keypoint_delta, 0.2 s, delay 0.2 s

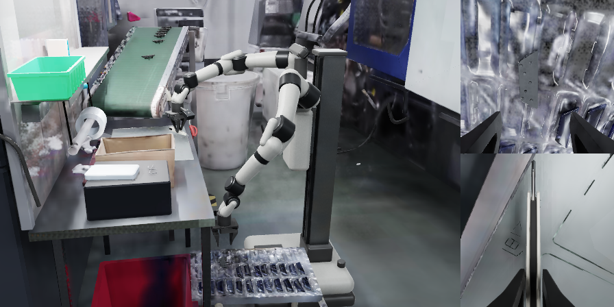R -240 586 1924, 0 100 0, -77 0 -64, 13. L -24 932 1507, -1 100 1, 97 0 24, 50. Camera 628, 0 34 94, 100 0 0

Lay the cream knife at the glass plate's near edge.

R501498504490500490509499509 L500500500505500501496500499
